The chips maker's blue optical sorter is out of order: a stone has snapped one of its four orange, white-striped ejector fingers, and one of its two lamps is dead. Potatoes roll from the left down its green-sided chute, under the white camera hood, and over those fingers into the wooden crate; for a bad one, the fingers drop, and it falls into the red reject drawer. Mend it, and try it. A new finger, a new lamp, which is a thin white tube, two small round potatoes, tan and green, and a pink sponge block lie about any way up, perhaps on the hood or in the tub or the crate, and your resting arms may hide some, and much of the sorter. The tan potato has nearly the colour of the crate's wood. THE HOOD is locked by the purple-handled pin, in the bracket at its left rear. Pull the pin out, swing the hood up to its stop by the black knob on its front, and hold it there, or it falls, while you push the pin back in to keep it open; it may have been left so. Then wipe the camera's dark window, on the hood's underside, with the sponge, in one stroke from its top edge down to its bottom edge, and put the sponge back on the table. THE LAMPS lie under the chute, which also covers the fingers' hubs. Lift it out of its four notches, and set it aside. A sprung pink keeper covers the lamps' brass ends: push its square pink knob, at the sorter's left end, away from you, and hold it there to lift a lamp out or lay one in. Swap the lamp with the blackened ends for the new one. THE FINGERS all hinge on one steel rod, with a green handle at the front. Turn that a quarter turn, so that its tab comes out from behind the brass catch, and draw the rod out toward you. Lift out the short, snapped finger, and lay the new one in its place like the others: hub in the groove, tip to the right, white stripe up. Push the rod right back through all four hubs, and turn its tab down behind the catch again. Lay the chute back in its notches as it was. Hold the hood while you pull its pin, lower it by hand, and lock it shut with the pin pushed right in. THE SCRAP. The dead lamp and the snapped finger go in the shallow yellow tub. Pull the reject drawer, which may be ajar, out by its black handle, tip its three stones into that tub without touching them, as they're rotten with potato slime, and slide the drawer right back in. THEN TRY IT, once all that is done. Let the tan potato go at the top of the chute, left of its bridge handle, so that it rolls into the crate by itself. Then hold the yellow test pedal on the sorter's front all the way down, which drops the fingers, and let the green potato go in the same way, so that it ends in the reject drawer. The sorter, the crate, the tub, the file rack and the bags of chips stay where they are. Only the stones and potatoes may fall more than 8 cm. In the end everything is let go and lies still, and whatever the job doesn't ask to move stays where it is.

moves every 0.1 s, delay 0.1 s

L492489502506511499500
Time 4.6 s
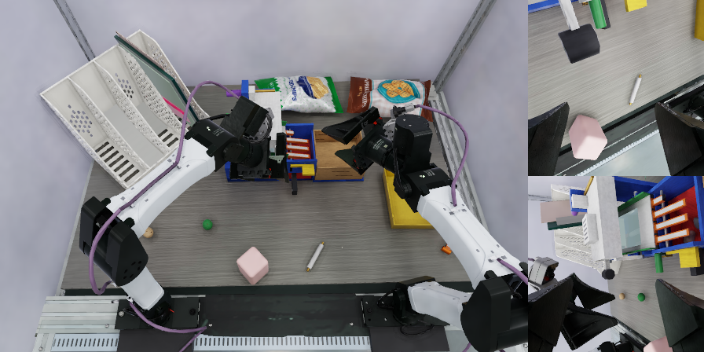C561 R539674375445536575542590488086 L504689357545584529589460478088

L483477504511523498500
L475469507519534497494
L472460509525542496494
L475451510532547494489
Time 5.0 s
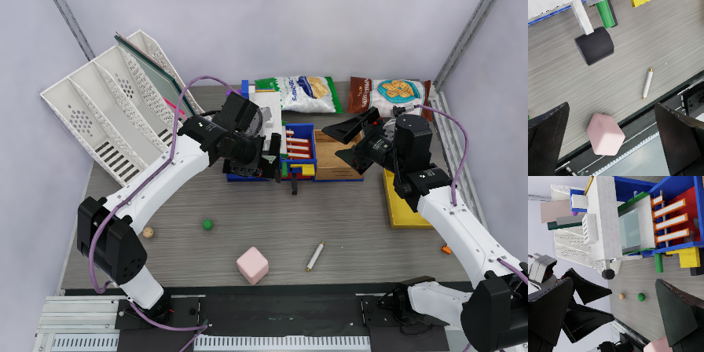C561 R539674375445536575542590488086 L499688359548584526585463463085

L479448509536549493493
R484501507499501488500 L483454524540549492488
R468502514497503477500 L486462537543548492492
R451500513499503463484 L485469551546546493486
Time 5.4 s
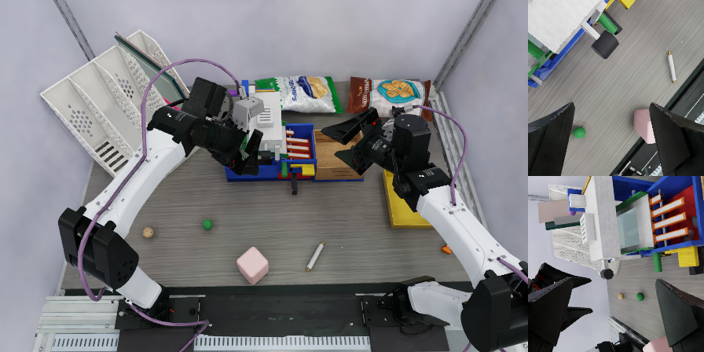C561 R537675375446539574546588487086 L490679364562574526561475425074

R448494510503503455484 L485475559548544493491
R458503500508505449478 L483479563550541494486
R468512493510506446489 L480477563552540493491
R477521486513505445486 L478471563555537493486
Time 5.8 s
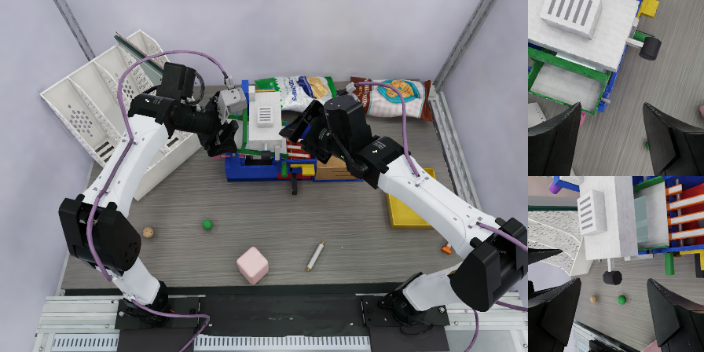C561 R514674376459555573574566492065 L480678381573563526531504405060

R483521483515504447493 L476466563557534493491
R486512480520503450495 L486473565543527494492
R486501478523502453500 L496481566528520494500
R494504503521503464500 L518491561517513496500
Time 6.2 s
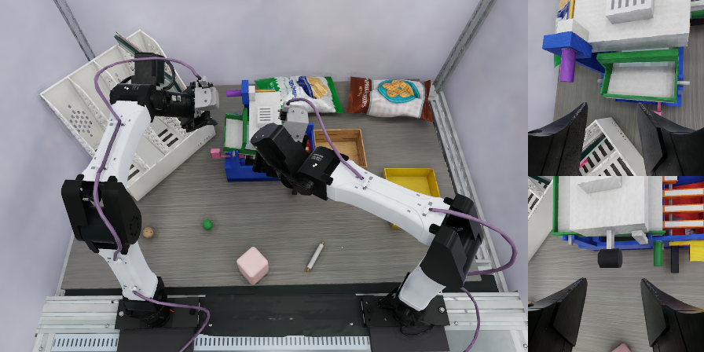C561 R501684367483560578597525502055 L470676401581549531508542410049

R502512528518504474500 L532503548509508497500
R510513542512505485500 L536514523503505497500
R509510544508504494500 L537514512501504497500
R504502527506502498500 L524505506502502498500
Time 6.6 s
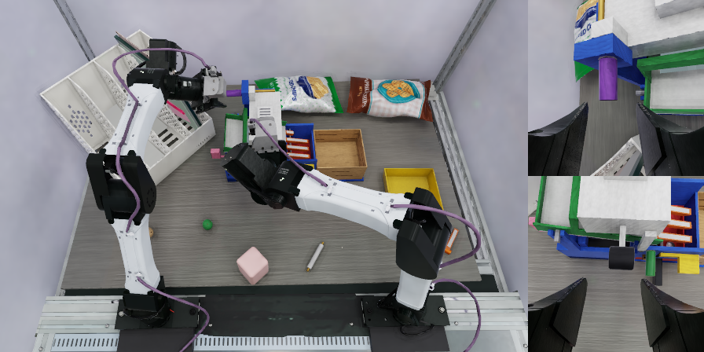C561 R499692372498553585600499503055 L478682416584546527501549413048

R499497514505500499500 L511502505
R496491504504500500500 L503495504502500498500
R498488501504501501500 L499489502502501497500
R498489500503501500500 L499490501502501497500
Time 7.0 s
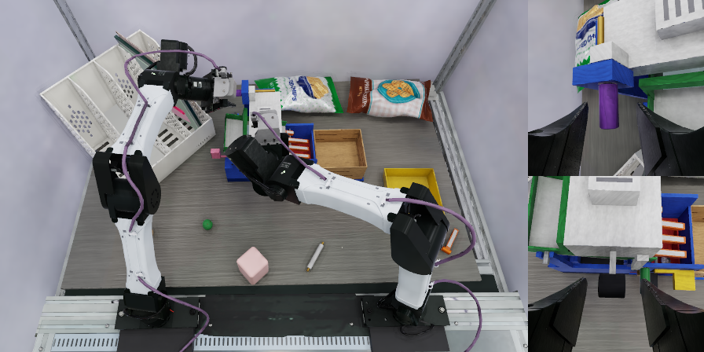C561 R500691375498550586600499503055 L481681416585546527500550414048

R498489500503501500500 L500490500501501497500
R498489500503501500500 L500490500
R499489500503501500500 L500490500502501497500
R499489500503501500500 L500490500502501498500
R499489501503501500500 L500490500
R500489502503502500500 L500490500501501497500
R500489502503502500500 L500490500501501497500
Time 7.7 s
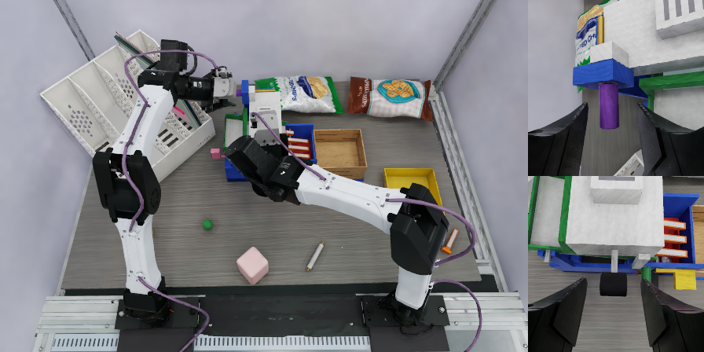C561 R499691375498550586600499503055 L481681416585546527500550414048

R500489502503502500500 L500490500501501498500
R500490501503501500500 L500490500501501498500
R500490501503501500500 L500490500501501497500
R500491501 L500490501502501497500
R500492501 L500490501502501497500
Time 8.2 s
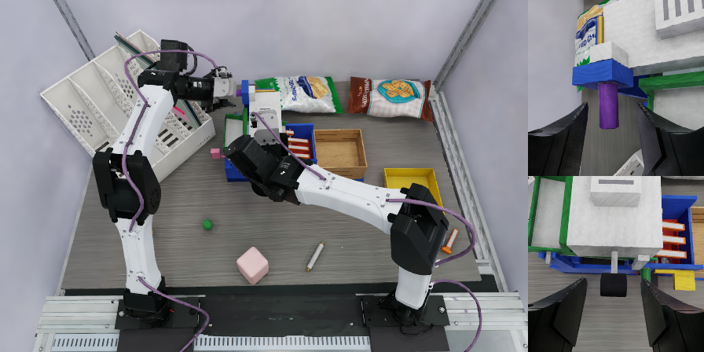C561 R499690375498550587600499503055 L481682416585546527500550413048

R500492501 L500490501502501497500
R500492501 L500490501502501497500
R500492501 L500490501502501497500
R500492501 L500490500502501498500
R499493501 L501490500
R499493501 L502491499
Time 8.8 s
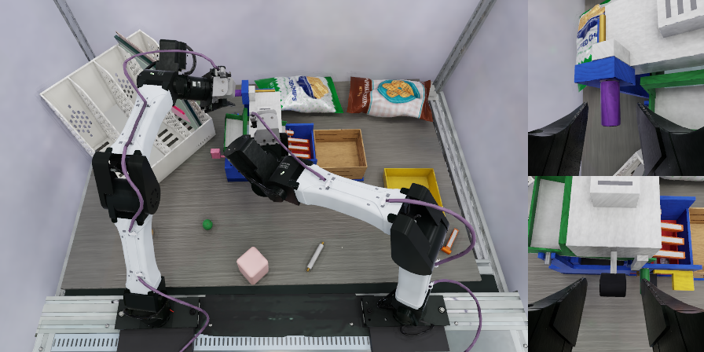C561 R500690375499549587600498502055 L481681416585545527501550414048

R499494501 L502491499
R500496501 L502491499
R500497500 L502491499
R500497500 L502491499
R500497500 L502491499
R500497500 L502492499
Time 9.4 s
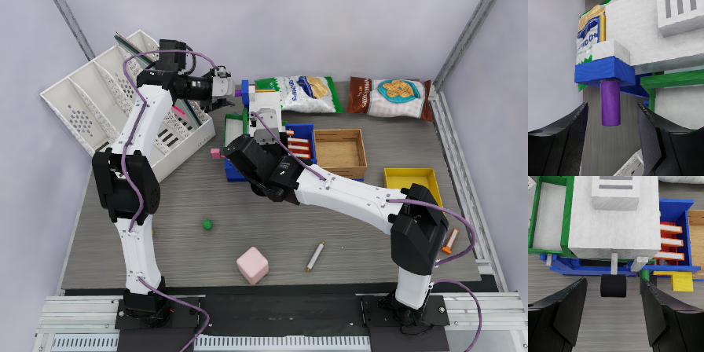C561 R499689375499548588600498502055 L481681416585545527501550414048

R500497500 L502493499
R500497500 L501496499
R500497500 L501497499
R499497500 L500497499
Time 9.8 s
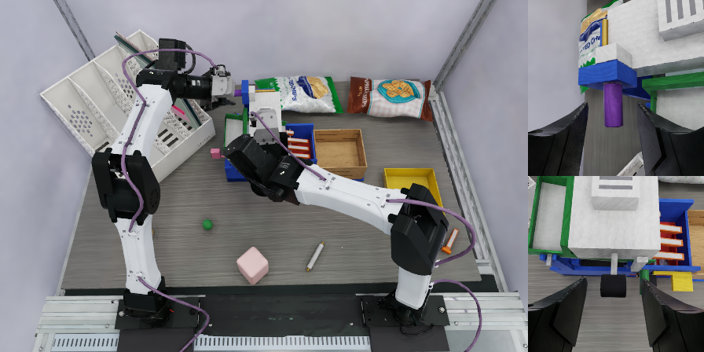C561 R499689375499548588600498502055 L481680416586544527501551414048

R500497500500500501460 L500497500500500499460
R500497500500500501460 L500497499500500499460
R500497501500500501460 L500497500500500500464
R498497500500500502477 L500498499500500500483
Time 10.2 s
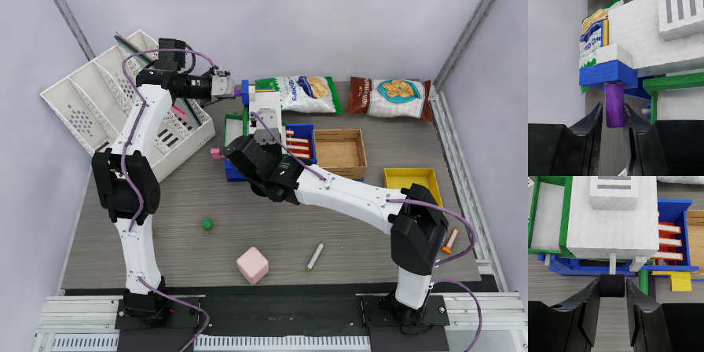C561 R500689375500548588600497502024 L481680417586544527501551414018

R498497500500500502477 L500498499500500500483
R498497500500500502477 L500498499500500500483
R496491502501500503490 L502492497500501499490
R494486503502500505490 L503486496500502498490
R495489503501500504490 L502489497
R496493502501500503490 L502492497500501499490
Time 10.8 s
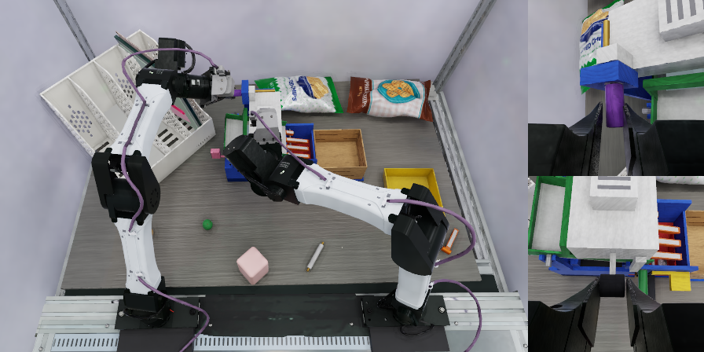C561 R500689375500548588600497502024 L481679417586544527501551414018

R497497502 L501495498
R498501501500500502490 L501498499501500499490
R498502501 L501499499
R498501501
R498501501
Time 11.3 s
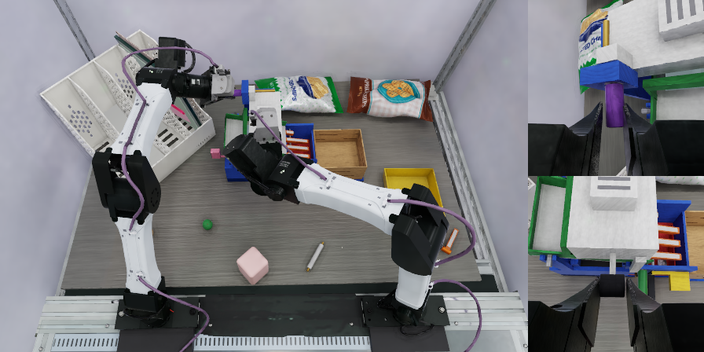C561 R500688375500548588600497502024 L481679417586544527501550414018

R498502501
R498502501
R498501501
R498501501 L500498499
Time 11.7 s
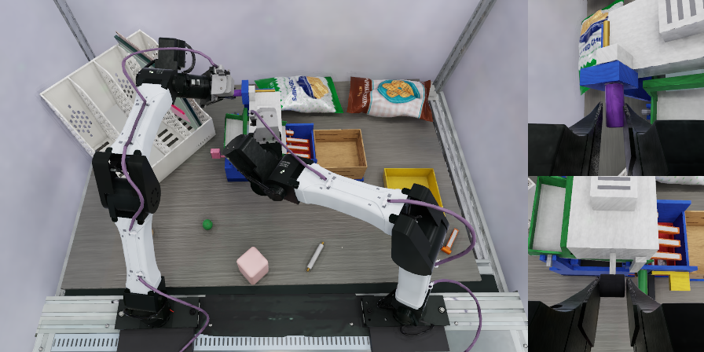C561 R500688375500548588600497502024 L481680417586543526501551414018

R498501501 L500498499
R498501501 L500498499
R498501501 L500498499
R498501501
R498501501
R498501501
R498502501
R498501501
R498501501
R498501501
R498501501
R498501501 L495501497499500500490
R499501501 L490503495498501499490
R499502501 L489504494497501499490
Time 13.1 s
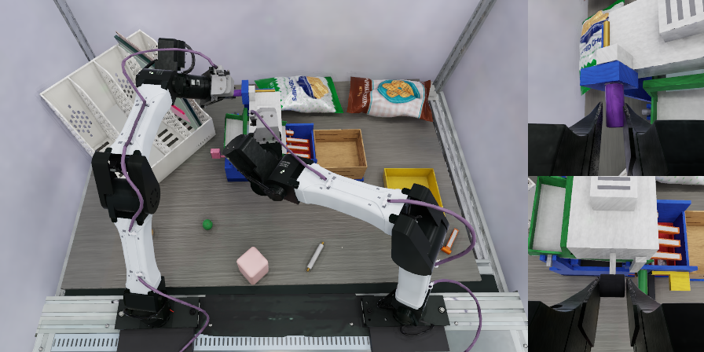C561 R500688375500548588600497502024 L481680417586543527501551414018

R498501500 L486505494496501498490
R498501501 L487505494497502498490
R498501501 L488505495497502497490
R499501501 L492504495498502497490
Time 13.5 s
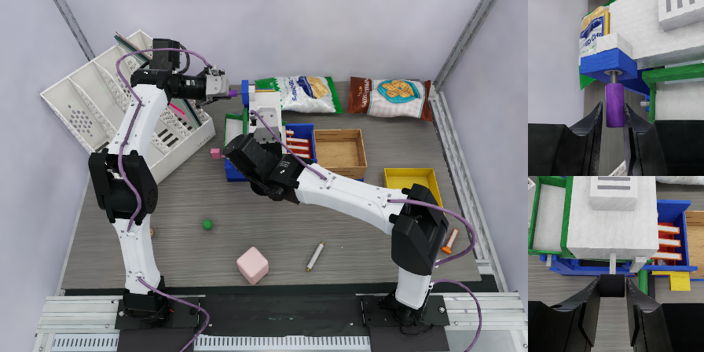C561 R500688375500548588600497502024 L478680416586543527503550413018

R498501500 L496504495498502498490
R498501501 L500501499500502498490
R499501501 L503499502502502499490
R498501501 L503499502
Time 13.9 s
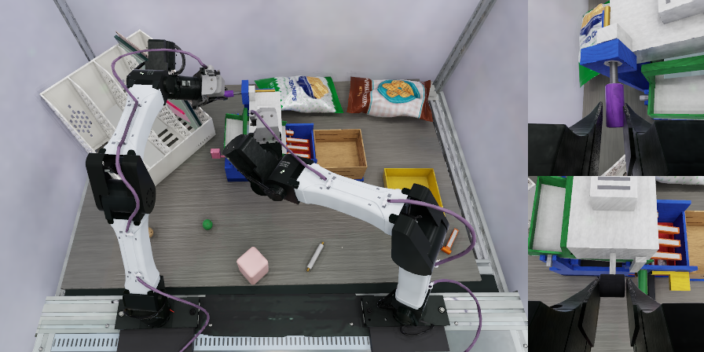C561 R500688375500548588600497502024 L476680416586542528503550413018

R498501501 L503499502
R498501501 L502499502
R498501501 L502499502
R498501501 L502499502
R498501501 L503499502
R498501501 L503499502
R499501501 L503499502
R498501501 L502499502
R498501501 L502499502
R498501501 L502499502
R498501501 L503499502
R498501501 L503499502
R499501501 L502499502
R498501501 L502499502
R498501501 L502499502
R498501501 L502499502
R498501500 L502499502
R499501501 L502499502
R499501501 L502499502
R498501501 L502499502
R498501501 L502499502
R499501501 L502499502
R498501501 L502499502
R498501501 L502499502
R499485499504500504490 L502500501
R499468498508500506490 L502499501
R501455498509500505490 L502499501
R503445498510501503490 L502499501
